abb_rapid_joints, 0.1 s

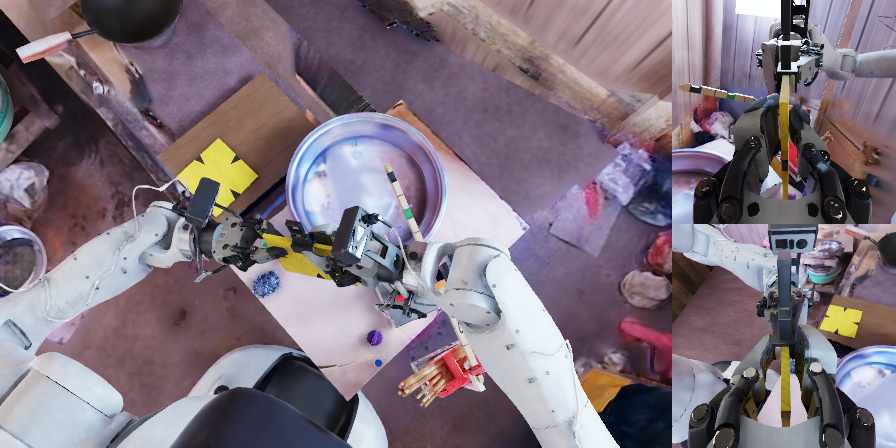R joints -4 -57 10 -96 9 -39 34, 345 108 388, -27 92 -27, 96 22 -19, 21. L joints -82 41 100 -110 42 -53 27, 328 152 351, 32 -86 40, -94 -26 21, 6. Camera 236 -1 1176, 19 12 -97, 51 -86 0
T_ROB_R: MoveAbsJ [-4.0,-57.3,9.9,-95.6,8.7,-38.6,34.2], vmax, fine, tool0;
T_ROB_R: g_MoveTo 20.6;
T_ROB_L: MoveAbsJ [-81.8,41.1,100.0,-110.2,42.2,-53.5,26.9], vmax, fine, tool0;
T_ROB_L: g_MoveTo 6.3;

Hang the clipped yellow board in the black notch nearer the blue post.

T_ROB_R: MoveAbsJ [-4.0,-57.2,10.0,-95.6,8.6,-38.7,34.1], vmax, fine, tool0;
T_ROB_R: g_MoveTo 39.7;
T_ROB_L: g_MoveTo 0.0;
